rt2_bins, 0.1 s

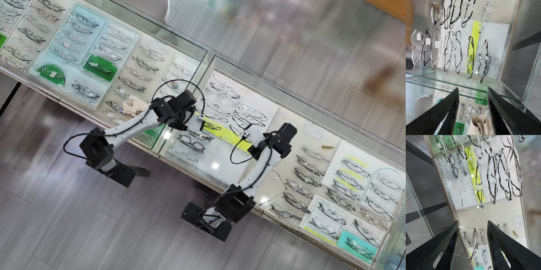R 353 -254 124, 1 27 -96, 96 -27 -6, 50. L 321 32 127, 18 -29 -94, -97 -19 -12, 49. Camera 133 -139 1522, 11 6 -99, 48 -88 0

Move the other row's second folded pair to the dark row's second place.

0 129 128 128 128 128 128 124 128 128 127 128 128 128 124
